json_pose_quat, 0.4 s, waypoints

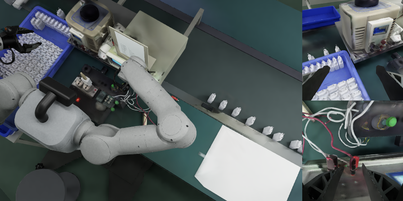R 334 -107 207, 16 14 -98, 4 99 14, 37. L 257 399 283, 74 -31 -60, -39 -92 -1, 82. Camera 16 -393 1364, 23 13 -96, 51 -86 0
{"right": {"position": [0.334, -0.107, 0.207], "rotation": [0.079, 0.023, 0.994, 0.070], "gripper": 0.037}, "left": {"position": [0.257, 0.399, 0.283], "rotation": [0.085, 0.877, -0.178, 0.438], "gripper": 0.082}}

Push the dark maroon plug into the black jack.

{"right": {"position": [0.342, -0.105, 0.193], "rotation": [0.079, 0.027, 0.994, 0.069], "gripper": 0.023}}
